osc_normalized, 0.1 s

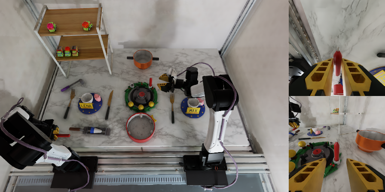R 433 -111 82, 28 94 -18, 96 -28 0, 43. L 135 429 37, 0 -17 -98, 100 0 0, 15. Camera -109 -6 850, 50 -1 -86, -1 -100 1

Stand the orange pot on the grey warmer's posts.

[0.000, 0.000, 0.000, 0.000, 0.000, 0.000, 0.06, 0.000, 0.000, 0.000, 0.000, 0.000, 0.000, 0.80]
